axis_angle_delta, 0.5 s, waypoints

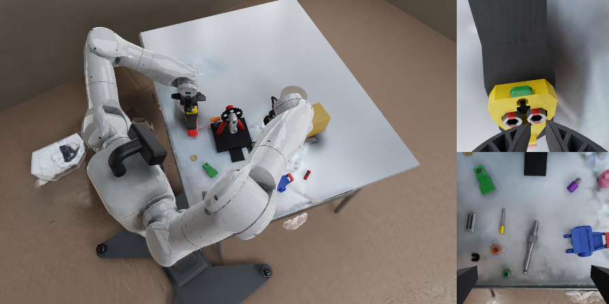R 391 -122 334, -5 21 -98, 94 -32 -12, 89. L 372 384 109, 8 31 -95, -81 57 12, 21. Camera -6 -449 1199, 30 41 -86, 81 -59 0

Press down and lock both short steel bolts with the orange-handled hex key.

right position: 0.0 0.0 0.0; rotation: -0.74 -0.56 -0.38 0.1
left position: 0.1 0.0 0.4; rotation: 0.08 0.31 -0.95 31.3; gripper: 2.1
